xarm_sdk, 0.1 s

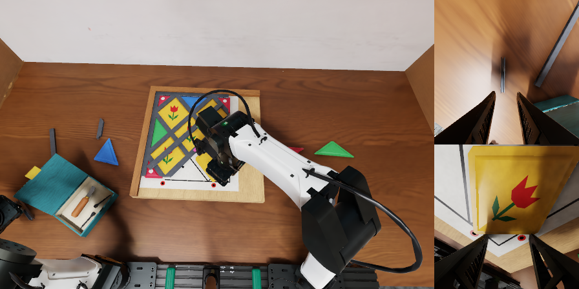R 278 -38 92, 0 -2 -100, 75 -66 1, 64. L 156 550 70, 32 17 -93, 74 -66 14, 32. Camera 48 -1 751, 43 -1 -90, 1 -100 2
right.set_servo_cartesian([277.7, -38.3, 92.4, 179.2, 0.6, 49.0])
right.set_gripper_position(596)
left.set_servo_cartesian([155.6, 550.1, 69.8, 171.7, -19.7, 51.3])
left.set_gripper_position(303)

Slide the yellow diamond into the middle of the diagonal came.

right.set_servo_cartesian([285.1, -25.8, 94.1, 179.9, -2.6, 49.0])
right.set_gripper_position(603)
left.set_servo_cartesian([155.6, 550.1, 69.8, 171.6, -19.7, 51.2])
left.set_gripper_position(307)
